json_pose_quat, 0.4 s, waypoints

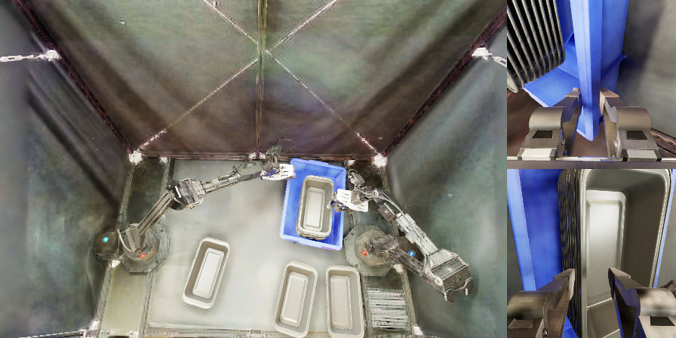R 140 -302 143, 7 49 -87, 14 86 49, 34. L 305 -147 77, 24 -63 -74, 16 77 -61, 16. Camera -237 15 1239, 44 0 -90, 2 -100 1
{"right": {"position": [0.140, -0.302, 0.143], "rotation": [0.016, 0.079, 0.964, 0.253], "gripper": 0.034}, "left": {"position": [0.305, -0.147, 0.077], "rotation": [0.141, 0.038, 0.931, -0.334], "gripper": 0.016}}

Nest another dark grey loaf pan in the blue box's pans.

{"right": {"position": [0.146, -0.257, 0.188], "rotation": [0.012, 0.080, 0.964, 0.255], "gripper": 0.042}, "left": {"gripper": 0.000}}
